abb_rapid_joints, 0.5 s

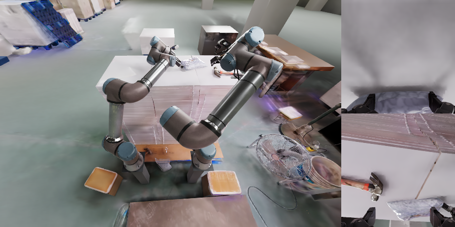R joints 40 -116 86 -86 -55 -48, 437 -347 186, 69 9 -72, -13 99 -1, 88. L joints 61 -61 54 -118 -127 41, 687 -131 54, 11 -75 -65, 99 15 0, 88. Camera -340 -4 567, 66 -2 -75, -2 -100 1
T_ROB_R: MoveAbsJ [40.2,-116.2,85.6,-86.1,-54.7,-48.4], vmax, fine, tool0;
T_ROB_R: g_MoveTo 87.6;
T_ROB_L: MoveAbsJ [61.4,-61.2,54.3,-117.8,-126.5,41.5], vmax, fine, tool0;
T_ROB_L: g_MoveTo 87.6;

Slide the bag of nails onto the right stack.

T_ROB_L: MoveAbsJ [57.7,-59.6,52.6,-121.7,-122.2,34.5], vmax, fine, tool0;
